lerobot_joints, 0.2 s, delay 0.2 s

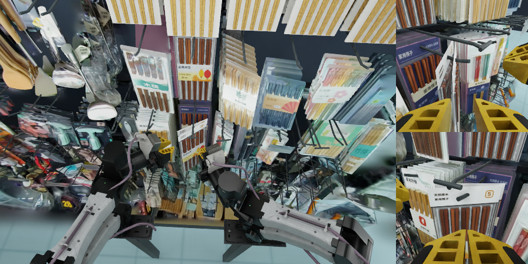R joints 63 37 11 19 35 1, 206 -40 1006, 88 46 -10, 46 -89 4, 0. L joints -11 34 13 12 44 5, 219 75 1006, 58 -81 -12, -81 -58 3, 21. Camera -170 -27 1713, 54 1 -84, 5 -100 2
{"right_j1.pos": 62.7, "right_j2.pos": 36.5, "right_j3.pos": 10.7, "right_j4.pos": 19.2, "right_j5.pos": 35.3, "right_j6.pos": 1.2, "right_grip.pos": 0, "left_j1.pos": -10.5, "left_j2.pos": 34.1, "left_j3.pos": 12.6, "left_j4.pos": 11.5, "left_j5.pos": 44.1, "left_j6.pos": 5.0, "left_grip.pos": 22}

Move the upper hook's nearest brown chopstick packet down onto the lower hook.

{"right_j1.pos": 60.9, "right_j2.pos": 36.3, "right_j3.pos": 35.0, "right_j4.pos": -2.4, "right_j5.pos": 37.0, "right_j6.pos": 1.7, "right_grip.pos": 11, "left_j1.pos": -31.2, "left_j2.pos": 31.2, "left_j3.pos": 35.1, "left_j4.pos": -6.4, "left_j5.pos": 7.3, "left_j6.pos": 1.1, "left_grip.pos": 27}
